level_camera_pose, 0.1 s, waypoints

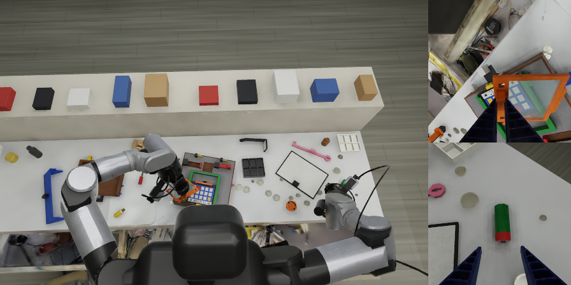R 574 1286 362, 48 71 52, 74 0 -68, 49. L -119 1163 308, 17 93 -32, -68 35 65, 11. Camera 1341, 1 91 42, 100 -1 0
R644821340548571552574500432049 L470791327517593468432535565011

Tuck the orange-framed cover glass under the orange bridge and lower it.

R643821340548571552574500432049 L471791327517593467439536571000
